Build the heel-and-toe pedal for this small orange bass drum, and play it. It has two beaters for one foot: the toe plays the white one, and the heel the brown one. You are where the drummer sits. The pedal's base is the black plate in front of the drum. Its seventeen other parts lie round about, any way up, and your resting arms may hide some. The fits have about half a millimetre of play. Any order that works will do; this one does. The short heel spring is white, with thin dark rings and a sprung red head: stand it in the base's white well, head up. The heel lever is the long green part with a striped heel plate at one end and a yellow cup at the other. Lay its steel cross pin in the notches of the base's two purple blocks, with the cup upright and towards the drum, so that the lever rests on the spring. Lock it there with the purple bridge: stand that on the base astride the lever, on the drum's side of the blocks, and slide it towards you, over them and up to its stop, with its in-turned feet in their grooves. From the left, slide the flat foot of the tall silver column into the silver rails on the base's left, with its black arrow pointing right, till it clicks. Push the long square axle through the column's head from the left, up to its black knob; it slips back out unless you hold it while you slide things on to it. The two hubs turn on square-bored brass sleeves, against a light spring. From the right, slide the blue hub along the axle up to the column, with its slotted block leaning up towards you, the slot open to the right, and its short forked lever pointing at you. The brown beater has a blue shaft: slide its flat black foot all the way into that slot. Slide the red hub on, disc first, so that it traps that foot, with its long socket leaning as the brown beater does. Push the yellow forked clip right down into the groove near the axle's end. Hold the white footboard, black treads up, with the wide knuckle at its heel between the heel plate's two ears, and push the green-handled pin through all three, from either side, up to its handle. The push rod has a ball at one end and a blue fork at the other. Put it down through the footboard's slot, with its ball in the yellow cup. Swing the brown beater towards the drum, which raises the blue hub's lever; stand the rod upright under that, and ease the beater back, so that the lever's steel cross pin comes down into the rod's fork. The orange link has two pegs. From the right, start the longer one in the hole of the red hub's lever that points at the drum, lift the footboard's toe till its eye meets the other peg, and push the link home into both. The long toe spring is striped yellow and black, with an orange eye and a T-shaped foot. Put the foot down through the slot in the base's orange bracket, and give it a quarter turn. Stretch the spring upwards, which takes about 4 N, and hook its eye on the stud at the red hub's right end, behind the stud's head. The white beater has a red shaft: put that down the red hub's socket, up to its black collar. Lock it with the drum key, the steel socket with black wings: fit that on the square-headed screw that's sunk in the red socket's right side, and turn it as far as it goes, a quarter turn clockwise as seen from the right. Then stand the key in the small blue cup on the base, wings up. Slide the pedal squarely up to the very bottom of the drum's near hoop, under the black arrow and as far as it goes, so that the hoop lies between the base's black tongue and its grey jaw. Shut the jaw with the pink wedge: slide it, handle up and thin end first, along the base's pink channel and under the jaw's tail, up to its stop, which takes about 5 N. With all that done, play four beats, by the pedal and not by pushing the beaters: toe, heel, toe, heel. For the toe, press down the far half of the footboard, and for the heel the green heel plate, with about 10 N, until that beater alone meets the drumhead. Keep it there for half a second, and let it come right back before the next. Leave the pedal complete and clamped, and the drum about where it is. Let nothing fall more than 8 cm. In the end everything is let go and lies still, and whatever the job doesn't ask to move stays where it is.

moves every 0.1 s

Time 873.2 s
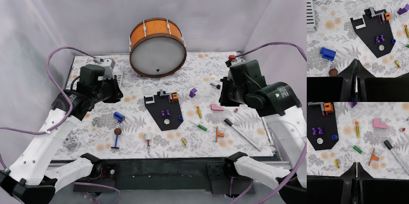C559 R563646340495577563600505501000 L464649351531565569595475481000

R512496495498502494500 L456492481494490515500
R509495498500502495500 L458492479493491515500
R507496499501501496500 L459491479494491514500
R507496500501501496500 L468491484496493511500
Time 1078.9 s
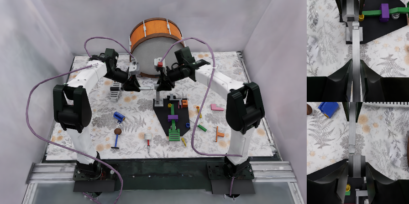C559 R501676377414551502503500600028 L482676376585552495497495400012

L502499508
L501499508
L501499508
L501499508
L501499508
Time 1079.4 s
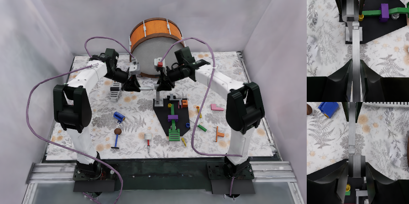C559 R501676377414551502503500600028 L482677376585552495497495400012

L501499508
L501500507
L501502505
L500505502
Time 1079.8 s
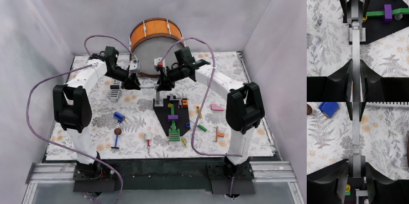C559 R501676377414551502503500600028 L482675377585553497498497400012

L500505501
L500504500
L500502500
hold
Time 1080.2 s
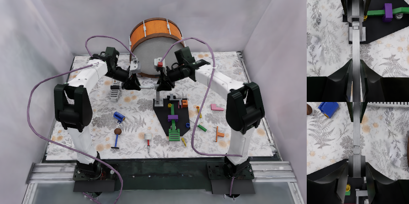C559 R501676377414551502503500600028 L482676378585553496498496400012

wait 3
L501500500499500500490
L502500500
L503500500
L503500499500500500490
L503500499
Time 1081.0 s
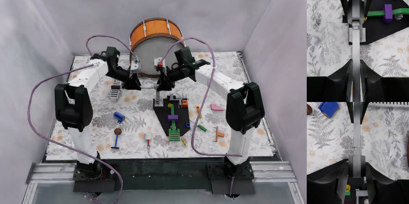C559 R501676377414551502503500600028 L483676378585553496497496400012

L503500499
L502500499
L503501499
L505501498
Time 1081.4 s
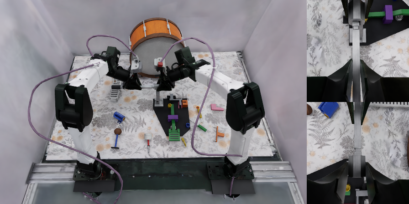C559 R501676377414551502503500600028 L483676378585553496498496400012

L506501498
L506501498
L500500500500500500490
hold
